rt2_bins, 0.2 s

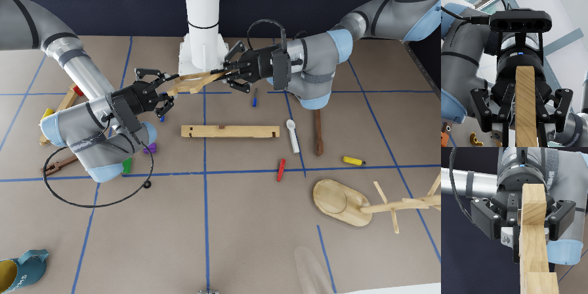R 427 -73 303, -46 89 0, 46 24 -85, 36. L 424 33 329, 3 -96 -26, -47 -25 85, 15. Camera 807 5 703, -41 7 -91, 6 100 5

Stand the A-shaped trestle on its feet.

0 128 128 128 128 128 128 255 128 128 128 128 128 128 255
